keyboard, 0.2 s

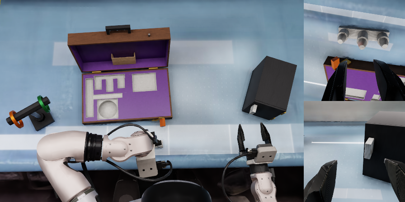R 293 843 152, -6 8 99, 100 0 6, 59. L -16 847 116, 6 98 21, -98 10 -20, 35. Camera 940, 0 96 27, 100 0 0

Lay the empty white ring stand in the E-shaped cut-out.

L> d2 f5 s4 e2 j1 x1
